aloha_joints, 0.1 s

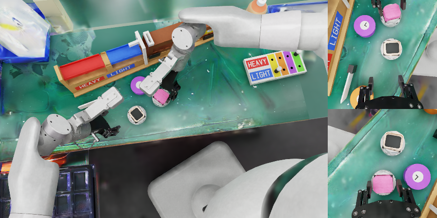R joints 76 28 -97 -76 28 16 61, 417 -8 51, -17 44 -88, 93 36 0, 53. L joints -66 58 81 -94 -29 30 -56, 417 178 77, 7 -46 -88, -99 -14 0, 53. Camera 192 124 948, 19 -12 -97, -53 -85 0
[-1.145, 1.016, 1.417, -1.641, -0.504, 0.521, -0.969, 0.76, 1.324, 0.493, -1.684, -1.326, 0.490, 0.280, 1.069, 0.75]

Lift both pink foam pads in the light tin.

[-1.145, 1.016, 1.417, -1.641, -0.504, 0.521, -0.969, 0.75, 1.334, 0.483, -1.730, -1.313, 0.518, 0.260, 1.041, 0.75]
